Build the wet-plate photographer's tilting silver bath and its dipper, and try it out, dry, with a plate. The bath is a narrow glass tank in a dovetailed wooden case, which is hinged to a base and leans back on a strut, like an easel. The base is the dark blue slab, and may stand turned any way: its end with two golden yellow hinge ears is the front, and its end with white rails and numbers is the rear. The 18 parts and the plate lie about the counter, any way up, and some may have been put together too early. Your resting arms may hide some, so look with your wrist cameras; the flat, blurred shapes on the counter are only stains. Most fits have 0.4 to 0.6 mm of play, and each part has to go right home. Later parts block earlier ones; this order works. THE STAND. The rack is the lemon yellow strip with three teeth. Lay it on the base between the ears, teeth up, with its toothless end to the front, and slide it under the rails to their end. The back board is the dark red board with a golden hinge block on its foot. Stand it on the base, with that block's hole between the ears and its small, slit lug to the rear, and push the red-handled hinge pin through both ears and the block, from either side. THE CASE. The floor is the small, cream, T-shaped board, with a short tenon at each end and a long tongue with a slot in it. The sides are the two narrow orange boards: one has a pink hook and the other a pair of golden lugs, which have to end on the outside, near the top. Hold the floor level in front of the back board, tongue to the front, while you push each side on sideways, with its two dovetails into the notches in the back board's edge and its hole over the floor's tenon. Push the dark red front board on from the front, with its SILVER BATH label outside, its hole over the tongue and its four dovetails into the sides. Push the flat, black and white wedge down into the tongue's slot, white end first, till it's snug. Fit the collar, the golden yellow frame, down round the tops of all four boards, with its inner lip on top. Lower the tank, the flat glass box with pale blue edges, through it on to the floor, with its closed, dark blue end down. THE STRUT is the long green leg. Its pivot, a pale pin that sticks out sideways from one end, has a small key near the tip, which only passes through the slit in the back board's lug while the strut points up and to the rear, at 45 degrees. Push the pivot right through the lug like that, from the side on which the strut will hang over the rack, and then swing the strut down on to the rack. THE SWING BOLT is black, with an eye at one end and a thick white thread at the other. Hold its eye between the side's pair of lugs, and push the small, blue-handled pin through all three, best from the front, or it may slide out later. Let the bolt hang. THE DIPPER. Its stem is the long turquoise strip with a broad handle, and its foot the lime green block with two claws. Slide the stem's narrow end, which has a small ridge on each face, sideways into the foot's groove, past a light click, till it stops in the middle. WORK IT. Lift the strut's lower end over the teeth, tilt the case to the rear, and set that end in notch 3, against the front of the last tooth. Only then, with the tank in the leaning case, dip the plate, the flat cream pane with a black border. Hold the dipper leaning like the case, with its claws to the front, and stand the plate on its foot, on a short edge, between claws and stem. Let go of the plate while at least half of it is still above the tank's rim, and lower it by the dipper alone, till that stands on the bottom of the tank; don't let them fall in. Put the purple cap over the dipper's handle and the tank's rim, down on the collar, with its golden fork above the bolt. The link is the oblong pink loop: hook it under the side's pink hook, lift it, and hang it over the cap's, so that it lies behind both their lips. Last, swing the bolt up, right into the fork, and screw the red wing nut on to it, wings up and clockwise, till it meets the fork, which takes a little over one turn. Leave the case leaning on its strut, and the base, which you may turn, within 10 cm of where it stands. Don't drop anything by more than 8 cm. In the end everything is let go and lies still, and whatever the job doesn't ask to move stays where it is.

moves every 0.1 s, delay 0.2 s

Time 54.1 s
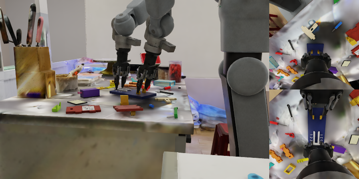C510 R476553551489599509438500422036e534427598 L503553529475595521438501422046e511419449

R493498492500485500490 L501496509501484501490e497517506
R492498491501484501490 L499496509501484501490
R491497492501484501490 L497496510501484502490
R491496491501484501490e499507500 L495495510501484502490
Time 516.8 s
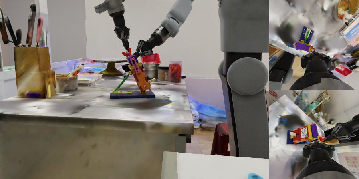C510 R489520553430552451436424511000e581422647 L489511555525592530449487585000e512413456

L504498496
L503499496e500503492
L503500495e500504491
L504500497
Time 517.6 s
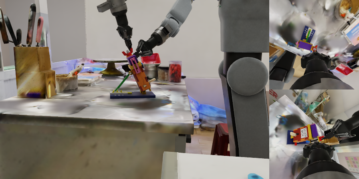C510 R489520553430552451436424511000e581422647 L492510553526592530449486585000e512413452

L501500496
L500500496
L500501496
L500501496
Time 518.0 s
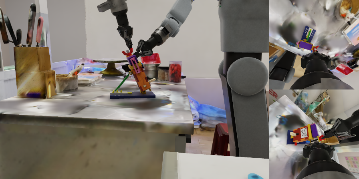C510 R489520553430552451436424511000e581422647 L492510552526592530449486585000e512413451

L500501495
L500502495
L500502496
L500502497
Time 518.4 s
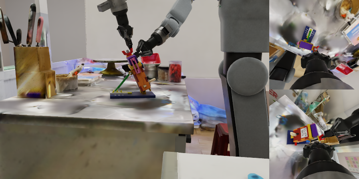C510 R489520553430552451436424511000e581422647 L492510551525592530449486585000e512413450

L500502497
L500502497
L500502497
L500502498
L500500500
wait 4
R500500503 L498497501
R500500505 L496493502
R503495516501500500540 L493485501
R506490525501500500540 L490477501
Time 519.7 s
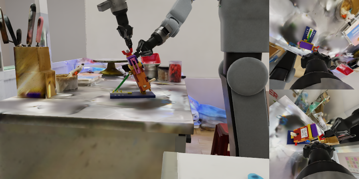C510 R490519554431552450435424510003e585421648 L492509550526592529449488585000e513412449

R513483526500501500540 L494476499507498504540
R519480523500501500533 L499479497511496507540
R516483515499500501521 L506486494508497505540
R513484511499500501511 L513491496507498504533
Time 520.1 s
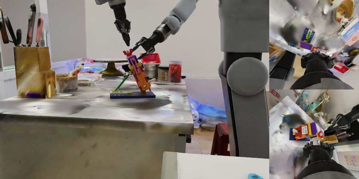C510 R495514563431553451435425510049e596421651 L488502548519591536446479582026e515409443

R514486509 L512492495508497505520
R512486507 L511493493507498504510
R510489506 L511495496506499503500
R508491505 L508495497505499503500
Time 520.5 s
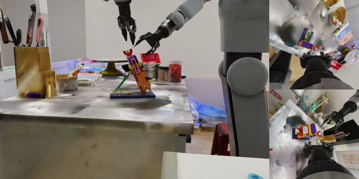C510 R501509566431553450435424510059e610422654 L491499545512588545445468577058e519408430

R505494503 L506496499503499502500e506496490
R502497501 L505495500504499502500
L505495499505498503500
L505496497505498503500
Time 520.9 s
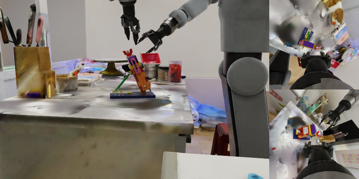C510 R503507568431552450436424510059e617425654 L493499544507586551444461573058e522408423

L507496499505499503500
L505496499505498503500
L505496499505498503500
L505496499504499503500
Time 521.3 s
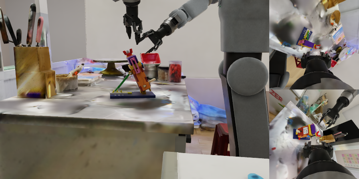C510 R503507568431552450436424510059e618425654 L495498542502583556443454569058e525409417

L504496500
L502496502
L499496502
L499496502
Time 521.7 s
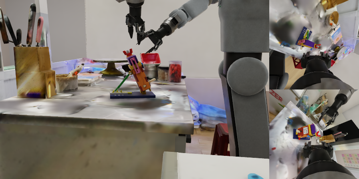C510 R503507568431552450436424510059e618425654 L496498541500582558444452568058e526410414

L499497502
L500498502
hold
hold
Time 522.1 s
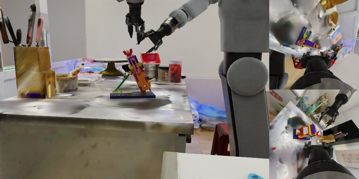C510 R503507568431552450436424510059e618425654 L496497542500581558444452567058e526410414

hold
hold
hold
hold
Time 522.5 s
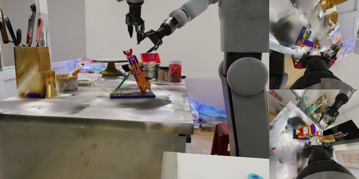C510 R503507568431552450436424510059e618425654 L496497542500581558444451567058e526410414

hold
hold
hold
hold
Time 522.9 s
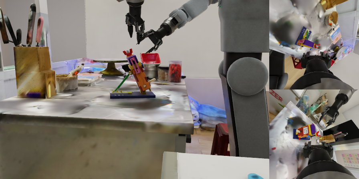C510 R503507568431552450436424510059e618425654 L496497542500581558444451567058e526410414

hold
hold
hold
hold
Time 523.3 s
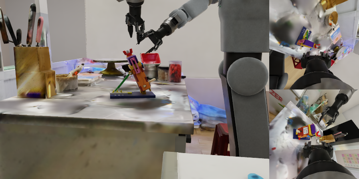C510 R503507568431552450436424510059e618425654 L496497542500581558444451567058e526410414

done
